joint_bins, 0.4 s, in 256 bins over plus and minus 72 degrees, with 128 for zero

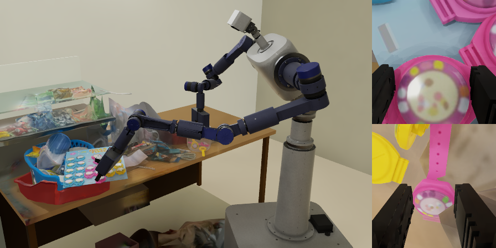R joints -19 47 37 -118 51 99 40, 319 -313 75, 0 0 -100, 31 -95 -1, 21. L joints -19 96 -74 -30 -17 65 7, 818 328 172, 52 -18 -84, -34 -94 -1, 38. Camera 623 1777 914, -10 -93 -34, -99 11 0

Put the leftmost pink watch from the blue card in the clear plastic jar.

131 128 129 125 131 132 130 66 127 128 128 126 128 132 128 0
